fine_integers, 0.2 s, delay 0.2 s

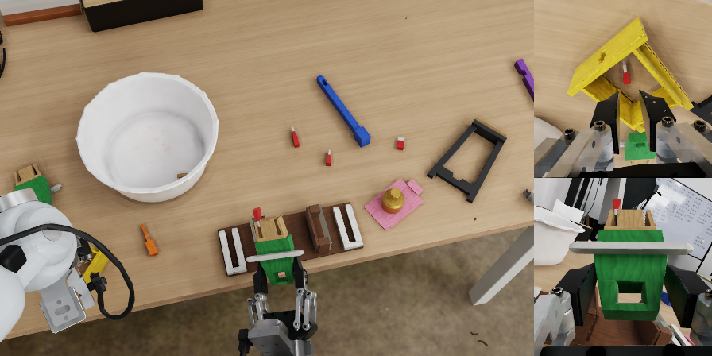R 495 -17 99, 97 -18 14, -22 -90 38, 52. L 577 290 65, 31 7 -95, -23 97 0, 19. Camera 181 80 1010, 44 -11 -89, -24 -97 0
49550,-1692,9935,18012,1972,20094,5181,57712,29023,6455,-3305,27966,504,1878

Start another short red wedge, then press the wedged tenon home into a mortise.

49548,-1711,9936,17997,1974,20101,1141,58812,29255,3825,-4755,27936,727,1949
